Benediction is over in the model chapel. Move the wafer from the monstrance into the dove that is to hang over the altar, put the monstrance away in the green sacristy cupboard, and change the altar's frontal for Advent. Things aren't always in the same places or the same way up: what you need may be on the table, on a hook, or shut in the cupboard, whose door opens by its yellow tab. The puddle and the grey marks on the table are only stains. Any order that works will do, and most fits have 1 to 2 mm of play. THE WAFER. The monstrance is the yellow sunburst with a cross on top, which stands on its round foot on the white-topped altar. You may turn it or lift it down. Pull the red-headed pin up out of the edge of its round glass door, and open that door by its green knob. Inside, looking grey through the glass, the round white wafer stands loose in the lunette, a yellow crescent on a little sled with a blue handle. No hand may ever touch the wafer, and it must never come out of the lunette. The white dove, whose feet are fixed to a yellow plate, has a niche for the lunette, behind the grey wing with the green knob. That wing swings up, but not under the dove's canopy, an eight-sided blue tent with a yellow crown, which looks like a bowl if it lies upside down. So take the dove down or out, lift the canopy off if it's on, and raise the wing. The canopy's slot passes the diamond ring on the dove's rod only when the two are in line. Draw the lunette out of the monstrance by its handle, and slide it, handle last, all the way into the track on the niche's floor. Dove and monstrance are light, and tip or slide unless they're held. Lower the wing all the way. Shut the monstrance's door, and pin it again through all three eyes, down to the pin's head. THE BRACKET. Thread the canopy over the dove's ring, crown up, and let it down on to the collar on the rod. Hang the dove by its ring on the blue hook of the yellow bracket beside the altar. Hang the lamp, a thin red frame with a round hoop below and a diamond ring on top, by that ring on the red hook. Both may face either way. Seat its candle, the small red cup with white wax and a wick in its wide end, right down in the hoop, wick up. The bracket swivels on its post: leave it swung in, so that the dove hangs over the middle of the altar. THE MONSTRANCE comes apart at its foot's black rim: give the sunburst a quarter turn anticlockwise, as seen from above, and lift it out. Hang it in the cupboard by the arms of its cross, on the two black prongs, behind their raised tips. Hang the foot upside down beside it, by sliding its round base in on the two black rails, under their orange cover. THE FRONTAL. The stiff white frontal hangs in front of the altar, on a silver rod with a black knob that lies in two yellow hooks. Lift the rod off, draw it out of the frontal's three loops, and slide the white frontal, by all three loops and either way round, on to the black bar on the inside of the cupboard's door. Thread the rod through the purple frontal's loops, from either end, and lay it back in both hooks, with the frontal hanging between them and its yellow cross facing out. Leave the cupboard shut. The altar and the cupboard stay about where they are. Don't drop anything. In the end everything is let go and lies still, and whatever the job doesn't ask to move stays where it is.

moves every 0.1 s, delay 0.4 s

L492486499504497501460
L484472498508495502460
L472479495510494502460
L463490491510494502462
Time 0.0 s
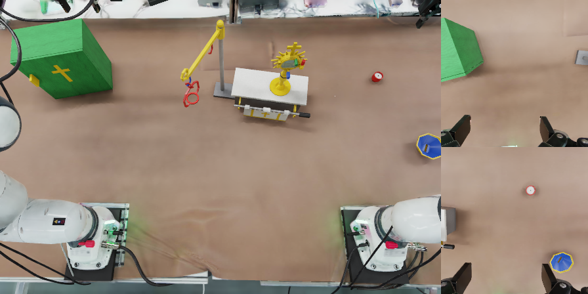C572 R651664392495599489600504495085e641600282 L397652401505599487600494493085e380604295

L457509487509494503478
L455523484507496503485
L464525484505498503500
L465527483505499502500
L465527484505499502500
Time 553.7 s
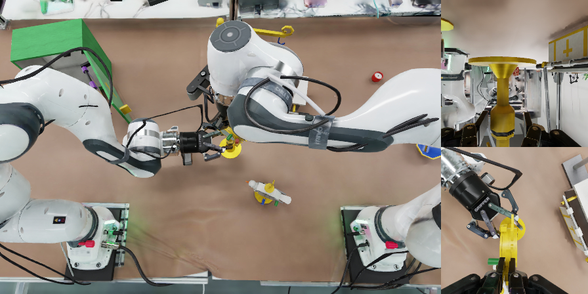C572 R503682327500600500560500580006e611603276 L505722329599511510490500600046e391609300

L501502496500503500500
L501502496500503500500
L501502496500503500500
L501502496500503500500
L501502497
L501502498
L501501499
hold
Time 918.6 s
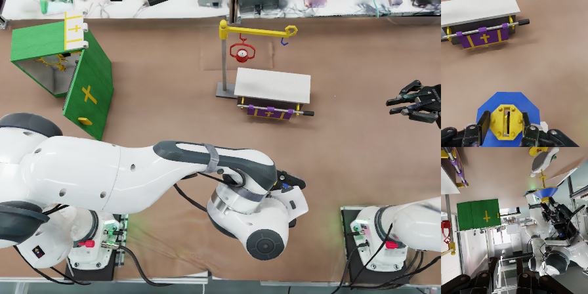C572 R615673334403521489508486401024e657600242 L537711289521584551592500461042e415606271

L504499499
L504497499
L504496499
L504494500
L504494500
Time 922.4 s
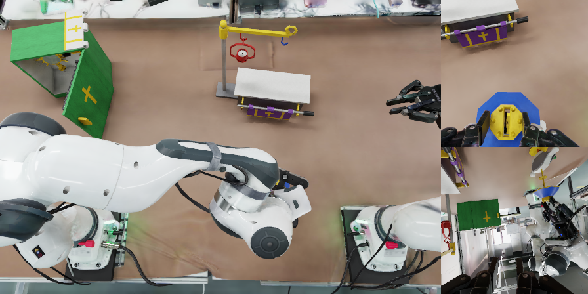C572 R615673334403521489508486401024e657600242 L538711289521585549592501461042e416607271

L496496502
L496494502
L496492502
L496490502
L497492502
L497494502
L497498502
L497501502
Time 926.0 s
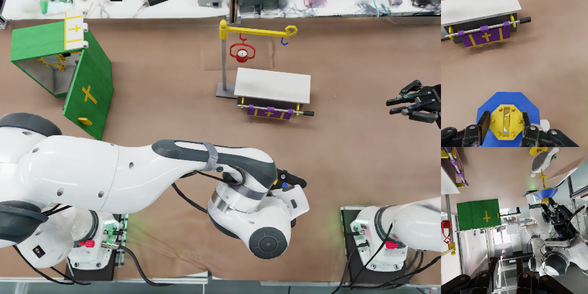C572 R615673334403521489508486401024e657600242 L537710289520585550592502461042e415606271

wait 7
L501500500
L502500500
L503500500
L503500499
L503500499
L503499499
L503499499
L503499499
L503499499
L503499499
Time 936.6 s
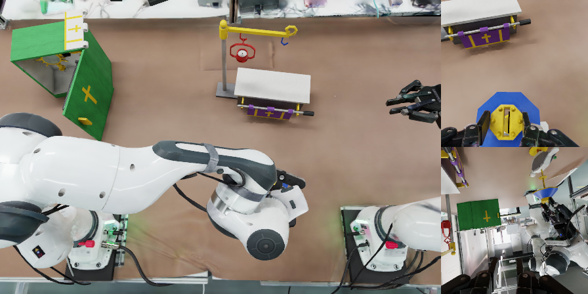C572 R615673334403521489508486401024e657600242 L537711289521584551592501461042e415606271

L502501500
L502501500
L502501500
L502501500
hold
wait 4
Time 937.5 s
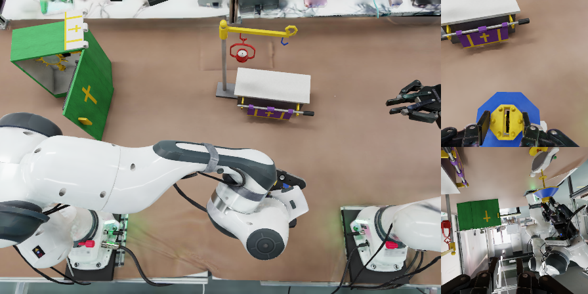C572 R615673334403521489508486401024e657600242 L537711289522584550592500461042e415606271

hold
L500500500
L500501500
L500503500
L500504500
L500504500500500501490
L500504500
L500503500
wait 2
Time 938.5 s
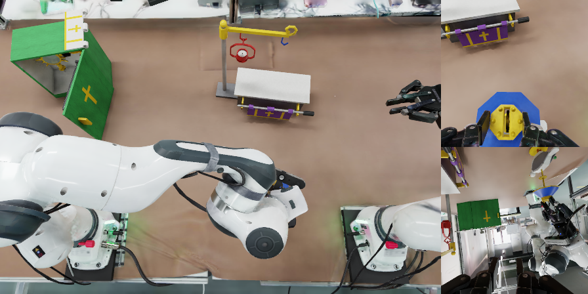C572 R615673334403521489508486401024e657600242 L537712289522584549592499461042e415606271

hold
hold
L501500501
L502501502
L502502503
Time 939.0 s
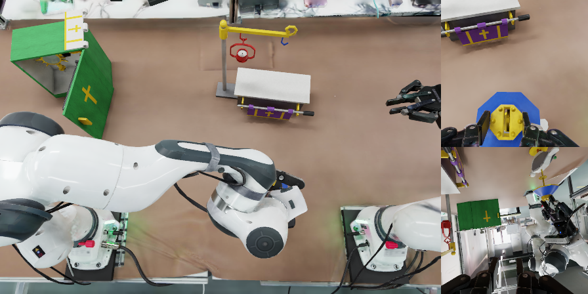C572 R615673334403521489508486401024e657600242 L537713288521585549592500461042e415606271

L502503503
L503504503
L503504503
L503505503
L503505503
L503505503
L503506502
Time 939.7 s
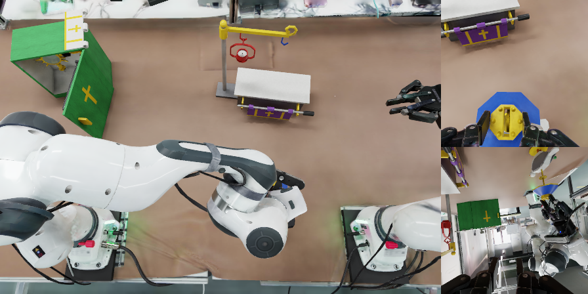C572 R615673334403521489508486401024e657600242 L537714289521584549592500460042e416607272

L503507501
L503508501
L503506501
L503504501
L503501501
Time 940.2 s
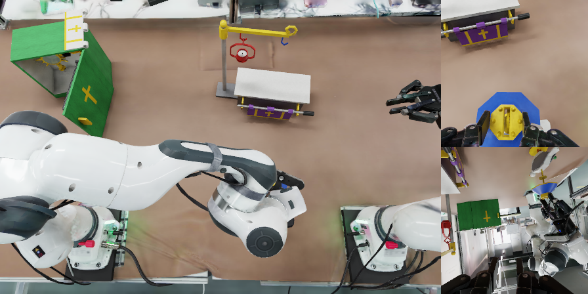C572 R615673334403521489508486401024e657600242 L537715289521584550591501460042e416607272

L503500501
L503500501
L503499501
L503499501
L503500501
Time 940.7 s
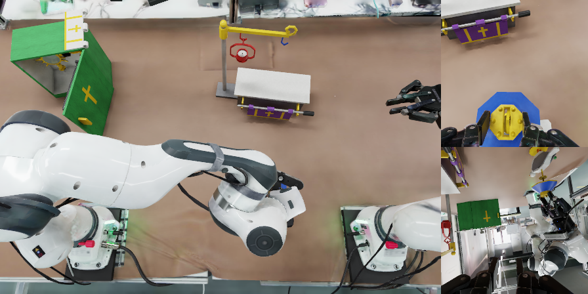C572 R615673334403521489508486401024e657600242 L537717289521585549592501460042e417608273

L503499501
L503499501
L503499501
L503499501
L503499501
L503499501
L502499500
L502499500
L502500499
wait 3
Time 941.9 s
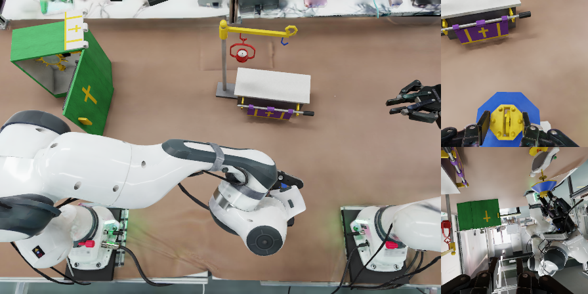C572 R615673334403521489508486401024e657600242 L537717290521584549592500461042e417608273

hold
L501501499
L501502499
L501503499
L500502499
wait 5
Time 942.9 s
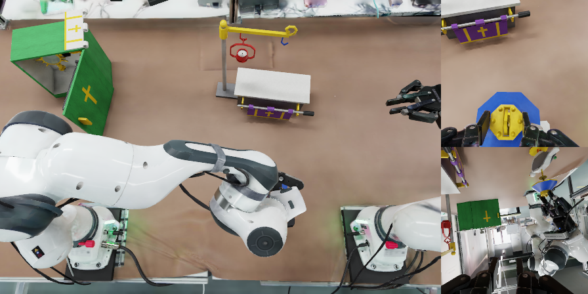C572 R615673334403520489508486401024e657600242 L538718289521584549592500461042e418608273

L500501500499500501490
hold
L499503500
L499504500
L498504499
L498505499
L498506499
L498506499
L498506499
L498506499
L498506499
L498506499
L498506499
L498506499
L498506499
L498506499
L498506499
L498506499
L498506499
L498506499
L498506499
L497506499
L497506499
L497505499
L497505500
L497505500
L497504500
L497504500
L497504501
L497504501
L497504501
L497504500
L497504500
L497504500
L497504501
L497504500
L497504500
L497504500
L497504501
L497504500
L497504500
L497504500
L497504501
L497504501
L496503501
L496503501
L496503501
L495502501
L495502501
L495502501
L495502501
L495502501
L495502501
L495502501
L495502501
L495502501
L495502501
L495502501
L495502501
L495502501
L495502501
L495502501
L495502501
L495502502
L495502502
L495502502
L494502503500500502490
L494502503
L494502503
L494502503
L494502503
L494502502
L494502502
L494502502
L494502502
L494502502
L494502502
L494502502
L494502502
L494502502
L494502502
L494502502
L495501502500498502490
L495501502500497501490
L495500502500495501490
L496500501500494501490
L497499500499493501490
L498499498499492500490
L500499497499492500490
L501498496499492500490
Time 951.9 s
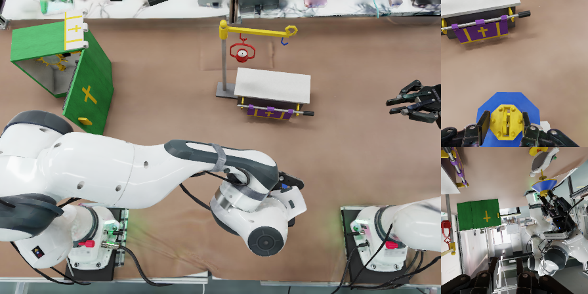C572 R615673334403520489508486401024e657600242 L538718289521584550592500461042e418608273

L501498496499493500490
L501498496499495500490
L501499496499496500490
L501500496499496500490
L501501496499496500490
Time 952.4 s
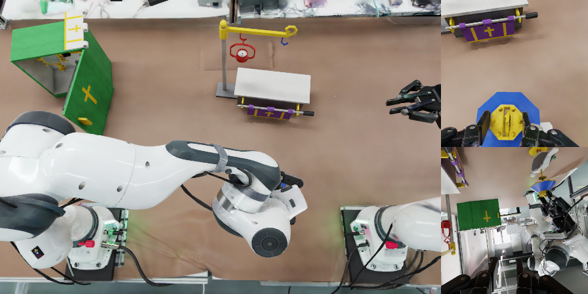C572 R615673334403520489508486401024e657600242 L537718290517584551594501466042e419609273

L500502495499497500490
L500504495499497500490
L500505495499497500490
L500506495499497500490
L500507495499497500490
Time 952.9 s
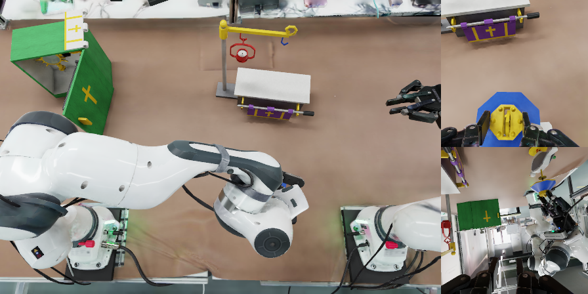C572 R615673334403520489508486401024e657600242 L537718290516584551595501468042e419609273

L500507495499497500490
L500507495499497500490
L500507495498497500490
L500507495498497500490
L500507495498497500490
L500507495498497500490
L500507495498497500490
L500507495498497500490
L500507495498497500490
L500507495498497500490
L500507495498497500490
L500507495498497500490
L500507495498497500490
L500506495498498500490
L500505495
L500504496498500500490
L501503496
L501502496497501500490
L501501496497502500490
L501500496497503500490
L501499496497503499490
L501499496497502499490
L500499496497501499490
L500499496497501499490
L500499496497501499490
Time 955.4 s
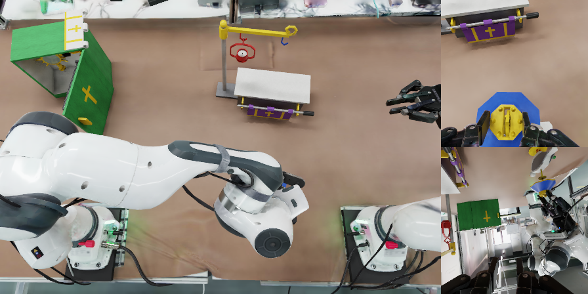C572 R615673334403520489508486401024e657600242 L537718290516584551594502467042e420609273

L500499496497501499490
L500499496497501499490
L500499496497501499490
L500499496497501499490
L500499496497501499490
L500499496497501499490
L499499496497500499490
L499499496497500499490
L499499496497500499490
L500499496497500499490
L500499496497500499490
L500499496497500499490
L500499496497500499490
L500499496497501499490
L500499496497501499490
L500499496497500499490
L500499496497500499490
L500499496497500499490
L500499496497500499490
L500499496497500499490
L500499495497500499490
L501499495497500499490
L501499494497500498490
L501499494497500498490
L501499494497500499490
L501499495497500499490
L501499494497500499490
L501499495497500499490
L501499495497500499490
L501499495497500499490
L501499495497500499490
L501499495497500499490
L501499495497500499490
L501499495497500499490
L501499495497500499490
L501499495497500499490
L501499495497500499490
L501499495497500499490
L501499495
L501499495
L501499495498500500490
L501499495
L501498495498500501490
L501498495
L501498495498500502490
L502498495
L502498495499500503490
L502498495
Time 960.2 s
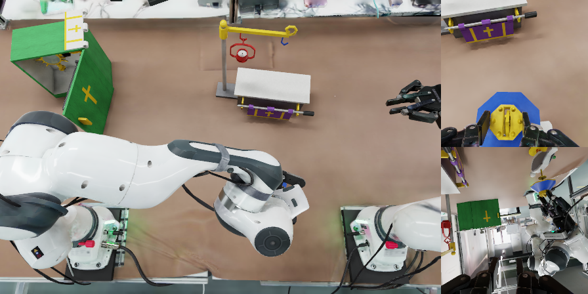C572 R615673334403520489508486401024e657600242 L538718291517584551594502465042e420609273

L503498495
L503498495499500503490
L503498495499500503490
L503498495499499503490
L503498495499499503490
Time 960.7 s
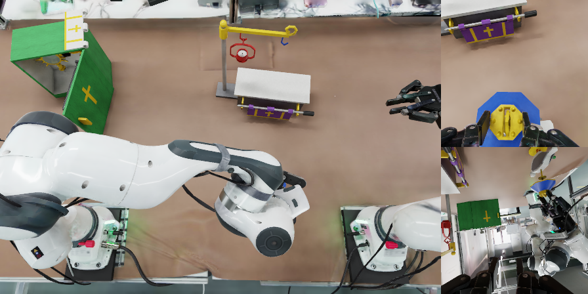C572 R615673334403520489508486401024e657600242 L537718290516585551593504465042e420610273

L503498495499499503490
L503498495
L503498495
L502498495499499503490
L502498495499499503490
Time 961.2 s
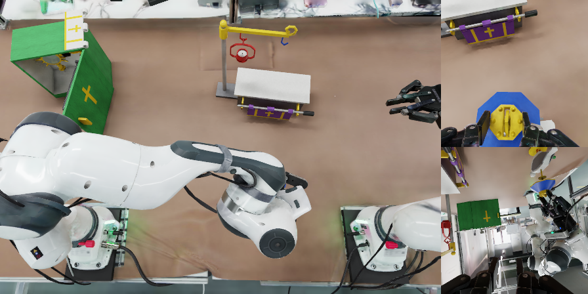C572 R615673334403520489508486401024e657600242 L537718290514584552593507464042e421610274

L503498496
L503498496499500502490
L503498496499500502490
L502498496
L502498496500500502490
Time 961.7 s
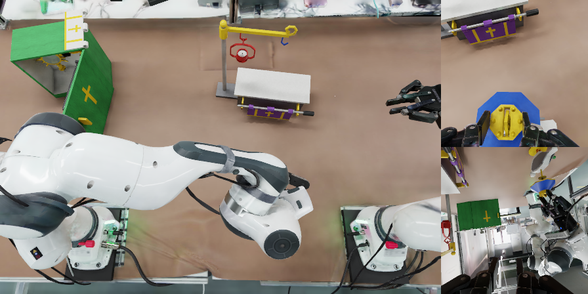C572 R615673334403520489508486401024e657600242 L537718290511585552593509465042e422611274

L502498496
L502498496500500502490
L503498496
L503498496
L503498496
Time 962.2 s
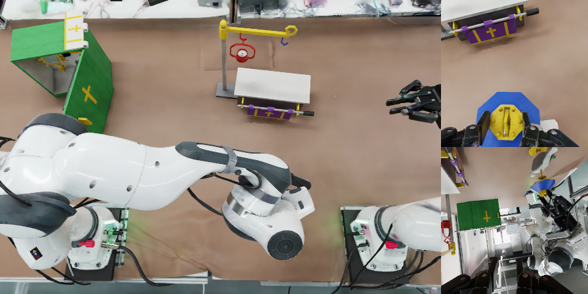C572 R615673334403520489508486401024e657600242 L537718290510585553593511464042e423612274

L502498496
L502498496
L502498496
L502498496
L502498496
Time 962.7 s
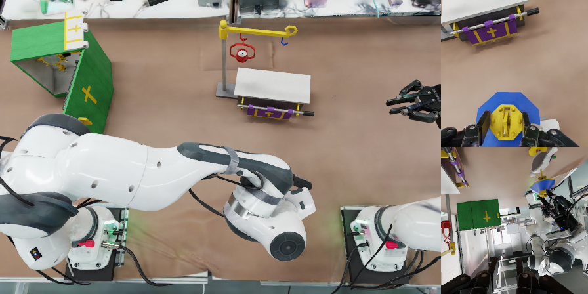C572 R615673334403520489508486401024e657600242 L537718290509584553593513464042e423612274

L502498496
L502498496
L502498497
L503496500
L503492502
L503490503
L502490503
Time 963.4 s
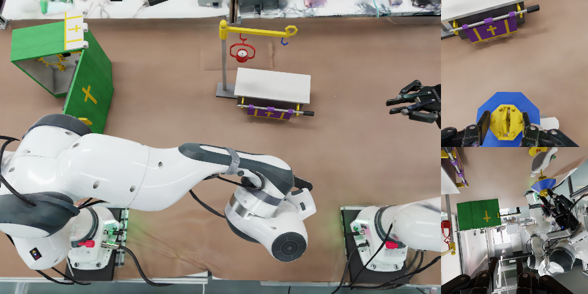C572 R615673334403520489508486401024e657600242 L537719289508585552593513465042e424613274

L501491503
L501491503
L501491503
L501492503
L501493503
L501494503
L501495503501500498490
L501496503
L501497503501500497490
L501497503500500496490
L501498503500500496490
L501499503500500495490
L500500503500499495490
L499501504500499495490
L498502504500499495490
L498503504500500494490
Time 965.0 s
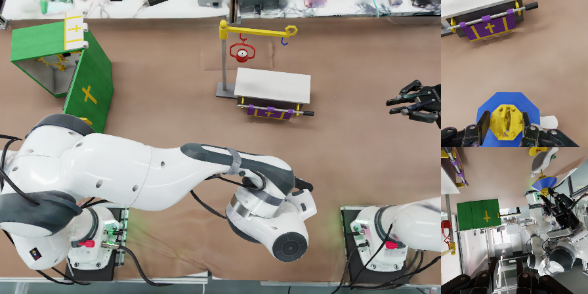C572 R615673334403521489508486401024e657600242 L538719289508586551593513464042e425613274

L498503504500500494490
L497503505501500494490
L497502506501500494490
L497501506502500494490
L497500506502500494490
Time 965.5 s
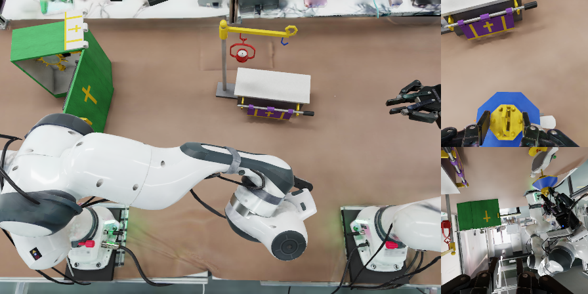C572 R615673334403521489508486401024e657600242 L539720288509586550593510465042e424613275

L497500507502500494490
L497499507502500494490
L497499508503500494490
L497499508503501494490
L497499508503501494490
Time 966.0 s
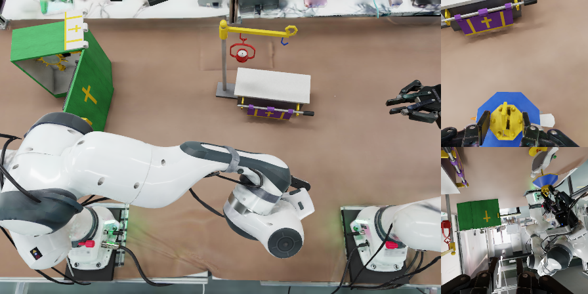C572 R615673334403521489508486401024e657600242 L539722288511587548593508465042e424613275

L497499508502501494490
L497499508502500494490
L496499509503500494490
L496498508503500494490
L496497508503501495490
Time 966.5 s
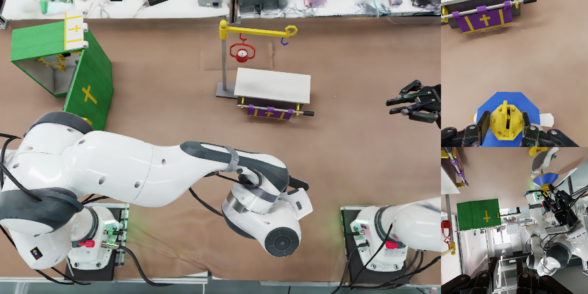C572 R615673334403521489508486401024e657600242 L539724287512587548594506465042e424613275

L497496507503501495490
L497495508503501495490
L497494508503501495490
L496494508503501495490
L496494508503501495490
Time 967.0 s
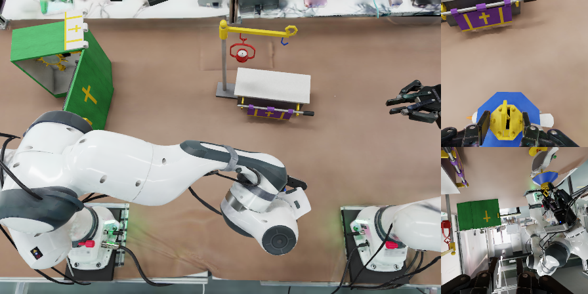C572 R615673334403521489508486401024e657600242 L539725288513587547594504465042e424613276

L496494508503501496490
L496494508504501496490
L496494507504501496490
L496494507504501496490
L496494507503501496490
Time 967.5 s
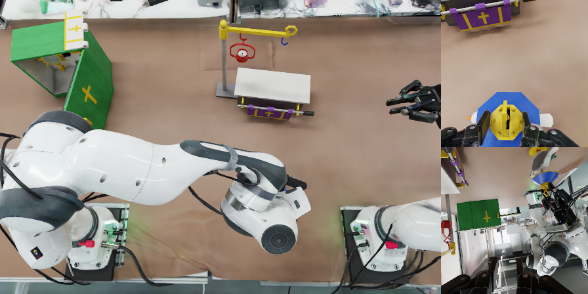C572 R615673334403521489508486401024e657600242 L539725288514587547594504465042e424613276

L496494507503500496490
L496495508503500496490
L495497509503500496490
L495498509503500496490
L495500510503501496490
L495500510503501496490
L495501510503501495490
L496501510503501495490
L496502509503500495490
L496502509503500496490
L496502509503501496490
L497501508503501496490
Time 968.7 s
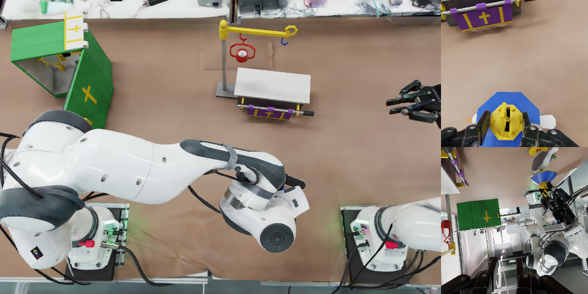C572 R615673334403521489508486401024e657600242 L538726289514587547594504465042e424613276

L497500507502501496490
L497500507502500496490
L497500507502500496490
L497499507502500496490
L497499507502500496490
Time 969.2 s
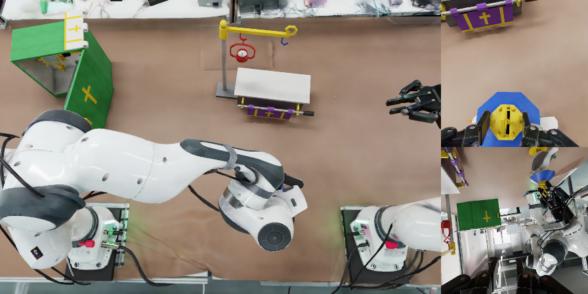C572 R615673334403521489508486401024e657600242 L538727290514587548594504465042e424613276

L497499507502501496490
L497499507502501496490
L497499507502501496490
L497499507502501496490
L497499507503500496490
L495498506502500497490
L496497505502500498490
L496496504502500498490
L496496504502500498490
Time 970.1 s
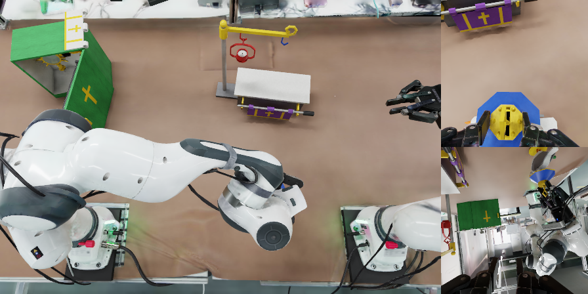C572 R615673334403521489508486401024e657600242 L538728290516587548594503465042e424613277

L496498504502500498490
L496500503502500498490
L496501503502500498490
L497503502502500498490
L497504502
L498505501
L498506501
L498507500
L498505501
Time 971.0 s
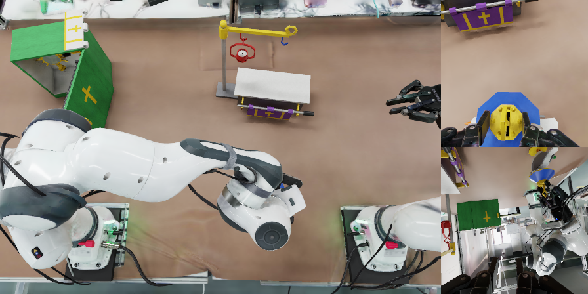C572 R615673334403521489508486401024e657600242 L538728290516586548594502465042e424613277

L498503501
L499501502
L499500503502500498490
L499499503502500498490
L499499503502500498490
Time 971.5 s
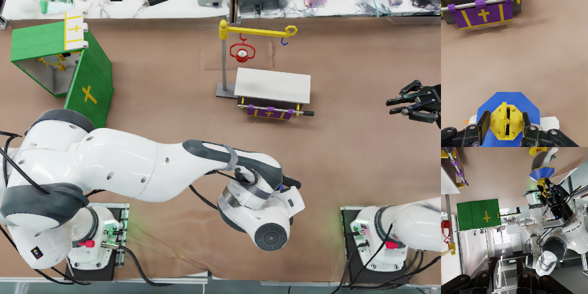C572 R615673334403521489508486401024e657600242 L538730290516586548594502465042e425614277

L499499503502500498490
L499499503502500498490
L499499503502500498490
L498499502
L498499501
L498498501
L498497501
L498497501
